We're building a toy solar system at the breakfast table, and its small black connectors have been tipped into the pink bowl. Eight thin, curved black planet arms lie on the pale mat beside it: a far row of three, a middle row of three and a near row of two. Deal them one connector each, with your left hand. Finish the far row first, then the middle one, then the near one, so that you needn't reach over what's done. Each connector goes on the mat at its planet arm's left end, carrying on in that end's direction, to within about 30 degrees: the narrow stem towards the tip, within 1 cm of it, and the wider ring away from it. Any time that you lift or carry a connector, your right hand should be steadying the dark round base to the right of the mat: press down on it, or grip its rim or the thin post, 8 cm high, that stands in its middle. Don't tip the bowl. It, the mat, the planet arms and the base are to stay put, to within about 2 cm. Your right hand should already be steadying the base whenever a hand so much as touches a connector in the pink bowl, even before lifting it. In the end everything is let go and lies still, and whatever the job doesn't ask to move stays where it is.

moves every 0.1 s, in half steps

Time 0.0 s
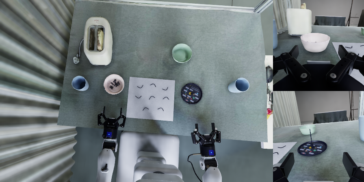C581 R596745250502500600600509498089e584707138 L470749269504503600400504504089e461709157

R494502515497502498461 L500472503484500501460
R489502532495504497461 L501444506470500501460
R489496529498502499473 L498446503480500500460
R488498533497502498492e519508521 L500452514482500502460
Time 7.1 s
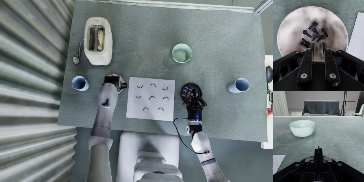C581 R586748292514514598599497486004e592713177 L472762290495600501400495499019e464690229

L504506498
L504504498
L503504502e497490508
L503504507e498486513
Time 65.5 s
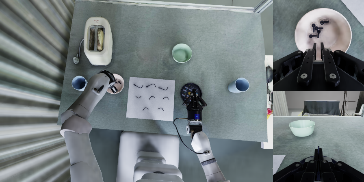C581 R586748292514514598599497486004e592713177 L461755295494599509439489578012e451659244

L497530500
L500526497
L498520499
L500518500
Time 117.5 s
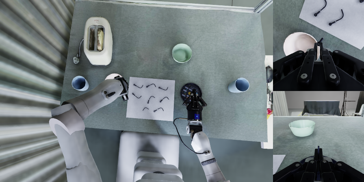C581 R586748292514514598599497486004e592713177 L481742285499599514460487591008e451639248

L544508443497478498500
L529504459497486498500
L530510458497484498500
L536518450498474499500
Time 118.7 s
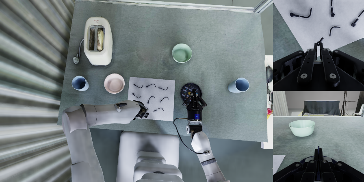C581 R586748292514514598599497486004e592713177 L501752258496600507412493547008e453655246

L523518472497464498500
L517518476497462498500
L515518476494462498500
L514516481494464498500
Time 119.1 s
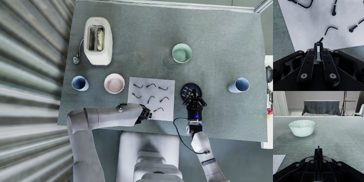C581 R586748292514514598599497486004e592713177 L505755254496600504402495521008e454663244

L512516484496464499500
L510518485496468499500
L507514493500478500500
L504508498502488501500
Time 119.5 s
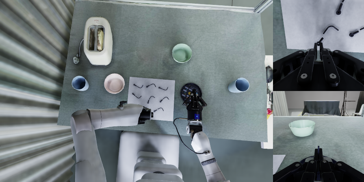C581 R586748292514514598599497486004e592713177 L507759251496600501400496500008e456665243

L501508498
L500508503
L502510501e519482511
L501510498e521476515
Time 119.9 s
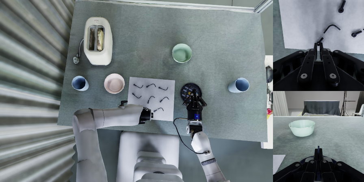C581 R586748292514514598599497486004e592713177 L508761250496600500400496499008e458664244

L500504507
L500506503
L502504501
Le508490506
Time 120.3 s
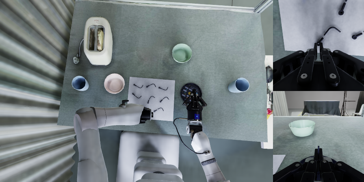C581 R586748292514514598599497486004e592713177 L507762251495600501400495499008e460663245

Le508490506
L500498503
hold
hold
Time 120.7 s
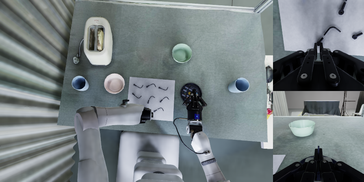C581 R586748292514514598599497486004e592713177 L507762251495600501400495499008e461662246

hold
hold
L500498500498500499514
L500498500500500500507
L499488502
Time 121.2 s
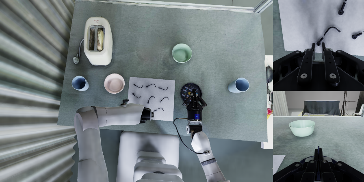C581 R586748292514514598599497486004e592713177 L507761251495600501400495499017e460661246

L500478500e512462514
L488462506502500497500e497444515
L475448511508502496500
R500500500500500500517e512498504 L463454510508500496500
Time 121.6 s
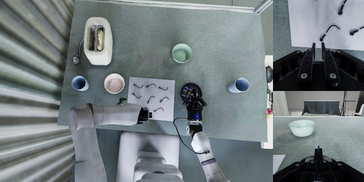C581 R586749292514514598599498486006e592713177 L504754251498600503400498500016e458652248

R500500500500500500517e515498503 L460464508508500496500
R500494497501498498522 L463472510508500496500e471452499
R501490496502500501512 L464476509508498496500e478452499
R499484487500500500517 L467476511510500497500
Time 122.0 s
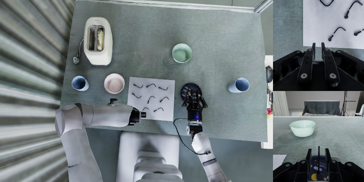C581 R586747291514514598599497487030e594712176 L497748253501600509400501500016e451645247

R500476480500500500512 L471482506507500497500
R498464469500500500507 L474486506508500496500
R497460463 L477488505506500495500
R496474475 L484492501e492480497
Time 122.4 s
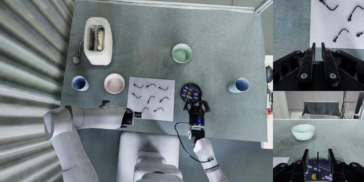C581 R586740286514514598599497486039e597712170 L493746253503599513400504500016e445642245

R495480479 L486492502504498498500e496478499
R495476479 L487490505507500497500
R495478479 L483492503
R496484482 L483492503504500498500
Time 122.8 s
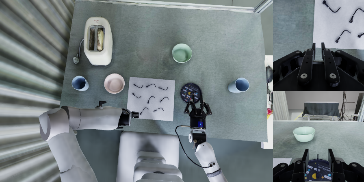C581 R586735282514514598599497486039e598712166 L490745254505598517400505500016e443639244

R496486485 L486492502505500496500
R497488488 L486492502
R496494492 L490494503
R496498495 L492496501503500500500
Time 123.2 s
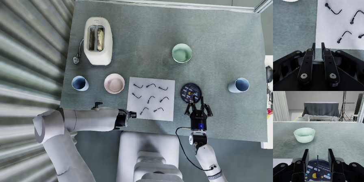C581 R586733280514514598599497486039e599712164 L488743255506598519400506500016e440637243

R496498495 L492496501
R497498493 L490496500501500498500
R497498493 L492496501
R496498495 L490496500501500498500
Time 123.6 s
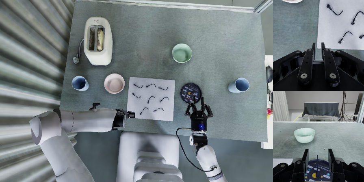C581 R586732280514514598599497486039e600712163 L486743255507598520400507500016e438637242

R495498497 L494496501
R495500497
R497502498
R497502498
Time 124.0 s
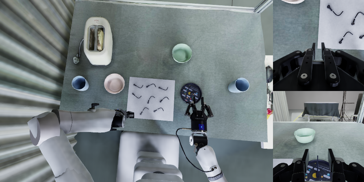C581 R586732279514514598599497486039e600712163 L485742255507598521400507500016e438636242

R497502498
hold
hold
hold
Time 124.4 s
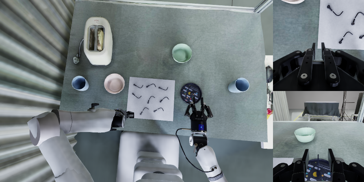C581 R585733279514514598599497486039e600711163 L485742255507598521400507500016e438636242

hold
hold
hold
hold
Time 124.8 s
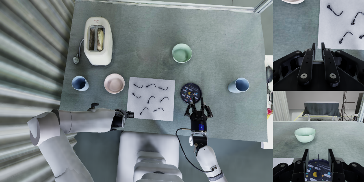C581 R585733279514514598599497486039e600711163 L485742255507598520400507500016e438636242

hold
hold
hold
hold
